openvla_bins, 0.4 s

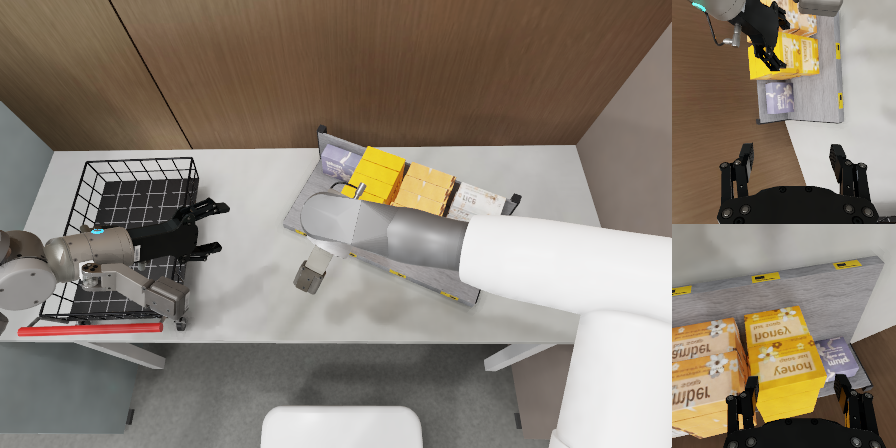R 23 -12 798, 7 -4 100, -89 -46 4, 71. L -189 7 662, 70 -18 69, -30 81 51, 71. Camera 879, -3 -45 -89

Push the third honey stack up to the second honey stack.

done
